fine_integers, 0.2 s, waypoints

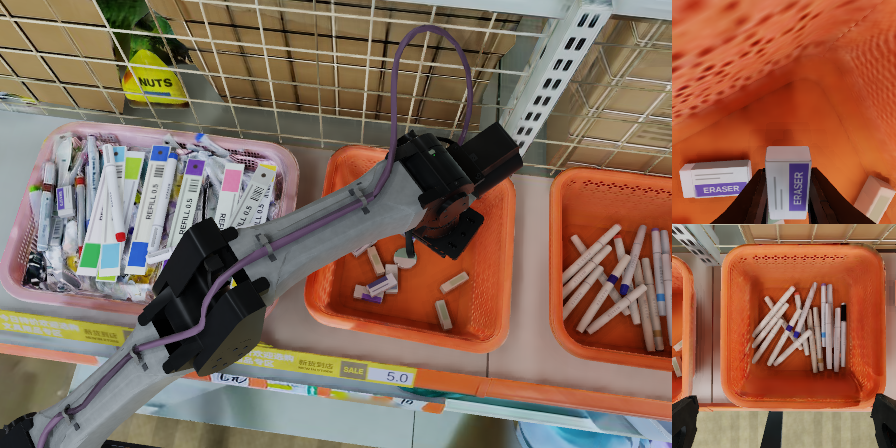R 272 -353 298, 46 1 -89, 1 -100 -1, 90. L 363 -113 43, 16 -17 -97, -51 -86 7, 19. Camera 53 -14 803, 37 5 -93, 13 -99 0
27216,-35254,29789,-30435,-156,-7396,8960,36323,-11342,4278,28993,-7787,3094,1932

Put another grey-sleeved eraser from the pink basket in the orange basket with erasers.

27213,-35254,29794,-30435,-158,-7398,8960,36410,-11818,3084,28886,-7848,3019,3432
